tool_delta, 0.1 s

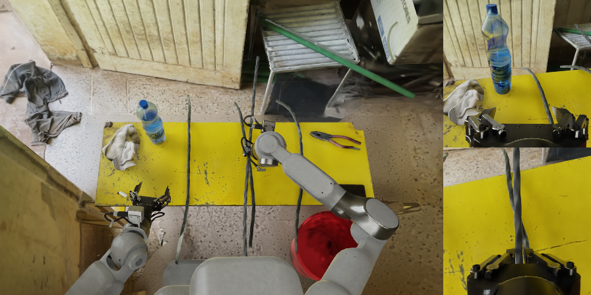R 127 1283 498, -13 95 27, 98 17 -11, 12. L -206 1187 351, 10 57 81, 99 0 -12, 88. Camera 1407, 2 92 38, 100 -2 0

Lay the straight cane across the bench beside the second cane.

R498472505501499495488
